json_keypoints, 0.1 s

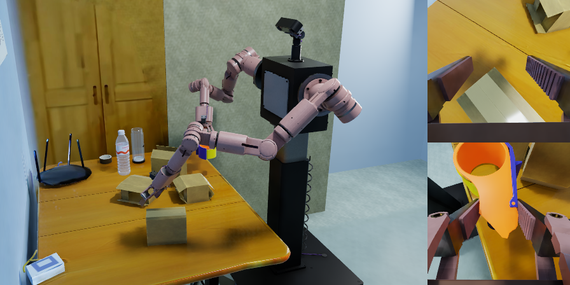R 270 -301 149, 22 58 -78, 93 -36 0, 46. L 656 202 144, 36 -48 -80, -81 -58 -1, 71. Camera 936 1676 911, -32 -88 -34, -94 34 0
{"right": {"points": [243.1, -370.8, 242.8, 239.1, -289.4, 148.7, 300.9, -313.0, 148.9]}, "left": {"points": [613.3, 259.8, 239.8, 619.1, 175.2, 143.4, 693.1, 228.5, 144.2]}}

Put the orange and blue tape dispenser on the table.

{"right": {"points": [245.7, -428.6, 223.5, 265.2, -356.9, 128.7, 284.3, -365.2, 128.7]}, "left": {"points": [628.8, 265.1, 232.3, 636.8, 178.4, 137.5, 711.1, 234.8, 138.1]}}
